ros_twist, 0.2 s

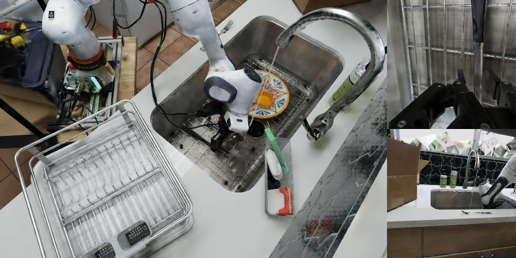R 486 -371 56, -30 -30 -90, 65 63 -43, 33. Camera 367 -756 976, 3 46 -89, 100 -8 0

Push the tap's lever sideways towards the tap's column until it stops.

twist: {linear: {x: -0.002, y: 0.001, z: -0.002}, angular: {x: 0.00, y: 0.00, z: 0.00}}
gripper: {position: 0.034}
